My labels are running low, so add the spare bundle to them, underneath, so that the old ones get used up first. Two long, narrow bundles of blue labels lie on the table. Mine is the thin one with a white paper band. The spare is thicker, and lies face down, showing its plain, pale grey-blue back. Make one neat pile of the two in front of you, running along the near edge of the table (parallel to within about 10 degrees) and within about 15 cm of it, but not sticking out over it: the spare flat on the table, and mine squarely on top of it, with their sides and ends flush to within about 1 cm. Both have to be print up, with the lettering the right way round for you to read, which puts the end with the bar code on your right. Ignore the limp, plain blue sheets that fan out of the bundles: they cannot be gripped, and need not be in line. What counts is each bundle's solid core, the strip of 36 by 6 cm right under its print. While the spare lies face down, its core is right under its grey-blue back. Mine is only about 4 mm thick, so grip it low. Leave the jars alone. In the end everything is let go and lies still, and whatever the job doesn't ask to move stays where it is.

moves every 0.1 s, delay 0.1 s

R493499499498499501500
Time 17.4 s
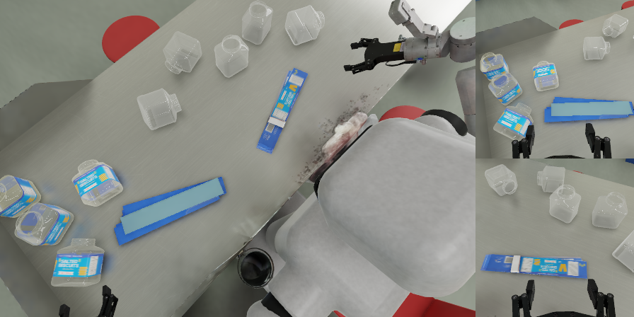C574 R583668377425559530536498593071e659660291 L431641223464558573591504542070e514640142

R487498498496498502500
R470495495493495504500e507490523
R456493493490493506500e507489534
R445496488487490506500
R438495486487489507500
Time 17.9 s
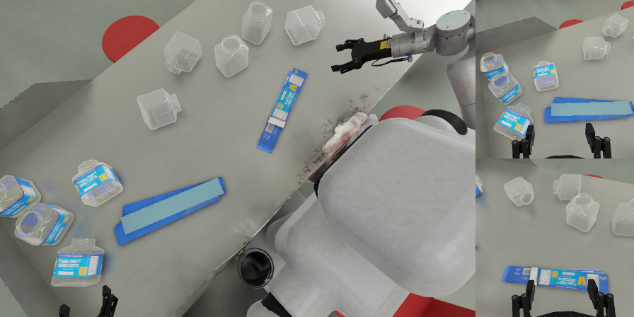C574 R566667373418556514528516595071e659659302 L431641223464558573591504542070e514640142

R434495483490489506500
R434496480492490505500
R437499477493490505500e489495543
R440500476495490504500e491486541
R447508476496491501500
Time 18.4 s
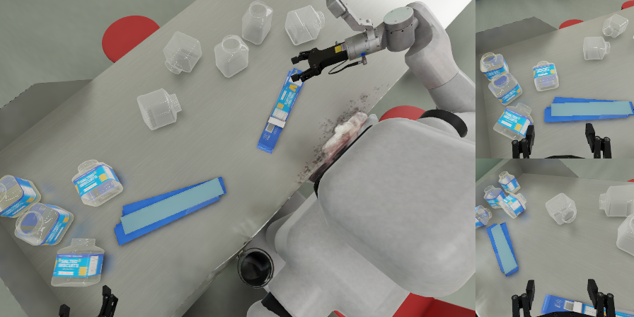C574 R535666361413549491510534593071e652660324 L431641223464558573591504542070e514640142

R450508475498492501500
R453509475499493500500
R455509475500493500500e484474540
R456510474502493500500e479479539
R459515475503494498500
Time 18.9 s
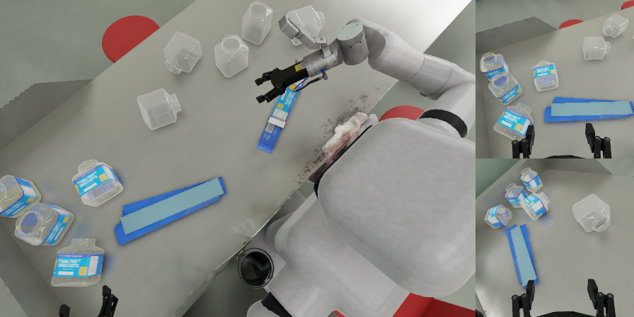C574 R512673347415548480499537593071e642657340 L431641223464558573591504542070e514640142

R454513470503493499500
R449512467504493500500
R447514462504492500500
R448517458505492499500
R450522457506492497500
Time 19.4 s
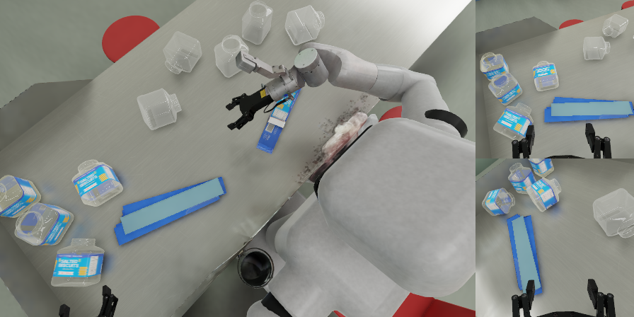C574 R490685331420555475491530595071e619668347 L431641223464558573591504542070e514640142

R451523455505491496500e439517504
R454526455506491495500e440510503
R456528457508492495500
R458530455508492494500
R459532454508492493500
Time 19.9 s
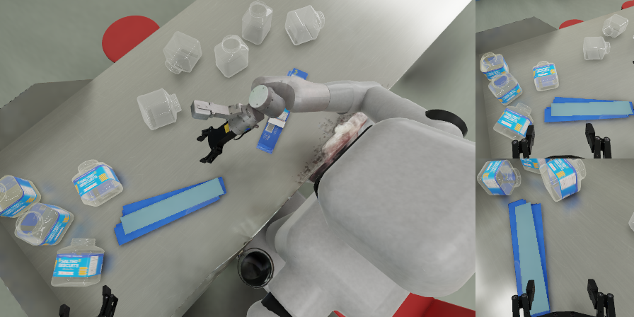C574 R469701310430566473480519596071e589675345 L431641223464558573591504542070e514640142

R460534454509491493500e440495490
R462535454509491493500e440490488
R464536457510491493500
R465537457510491492500
R472533463508492493500
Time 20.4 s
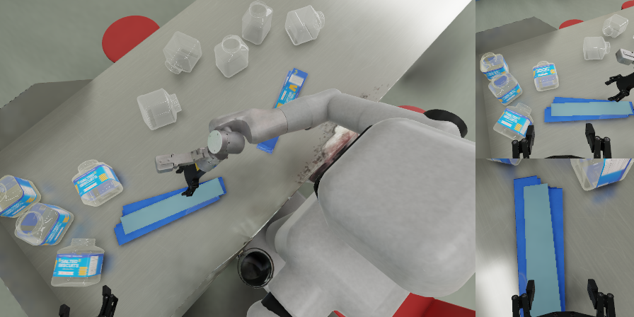C574 R452721288443579476468506595071e563673337 L431641223464558573591504542070e514640142

R477528470507494495500
R486521483505497497500
R492514489502498498500e482487495
R496507496e490489502
R497501503
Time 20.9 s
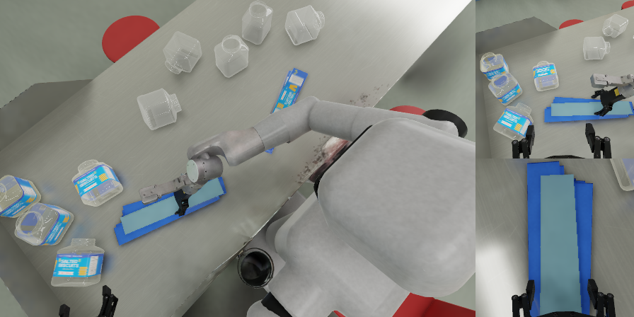C574 R446731279449583477463503593071e550669329 L431641223464558573591504542070e514640142

hold
hold
hold
R501505498
R501510497
R502516497
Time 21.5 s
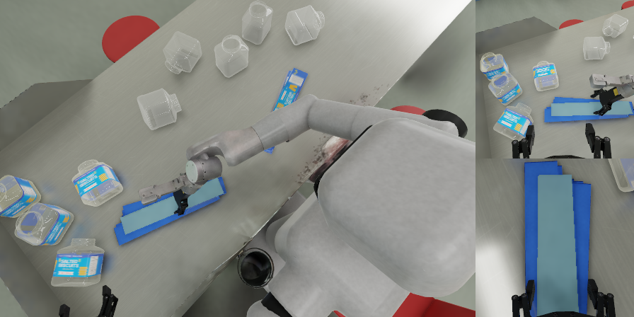C574 R446732279449583478463502593071e549668329 L431641223464558573591504542070e514640142

R502520497
R502519498e497498498
R501516499e497497499
R499509502
R500505501
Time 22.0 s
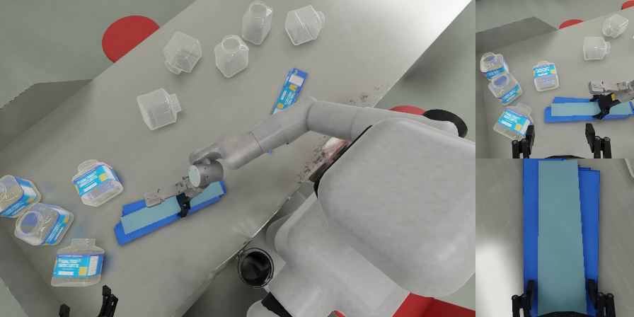C574 R446739278449583478463502593071e548669328 L431641223464558573591504542070e514640142

R500503500500499500460
R500502499500499500460
R500501500501500500460
R500501500500500500460
R501501500500500500460
